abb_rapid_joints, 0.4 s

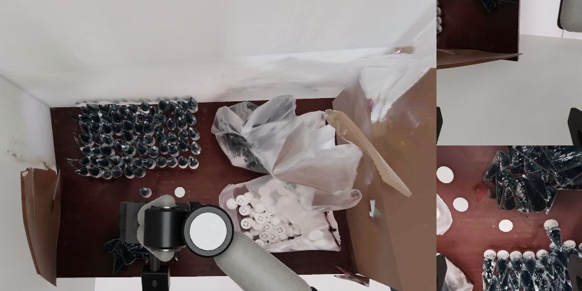R joints -42 24 -47 -99 -41 -40 -94, 427 15 158, 5 0 -100, -2 100 0, 89. L joints -146 92 -126 -142 18 38 -61, 233 206 329, 28 -1 -96, -96 -1 -28, 89. Camera 433 -91 846, 20 2 -98, 2 -100 -2
T_ROB_R: MoveAbsJ [-42.2,24.2,-47.5,-99.5,-40.9,-39.7,-94.4], vmax, fine, tool0;
T_ROB_R: g_MoveTo 89.3;
T_ROB_L: MoveAbsJ [-146.0,91.6,-126.3,-142.3,18.5,38.0,-61.3], vmax, fine, tool0;
T_ROB_L: g_MoveTo 89.2;

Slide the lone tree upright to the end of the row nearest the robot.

T_ROB_R: MoveAbsJ [-42.6,16.3,-53.4,-92.2,-52.6,-29.0,-87.4], vmax, fine, tool0;
T_ROB_R: g_MoveTo 27.5;
T_ROB_L: g_MoveTo 89.0;
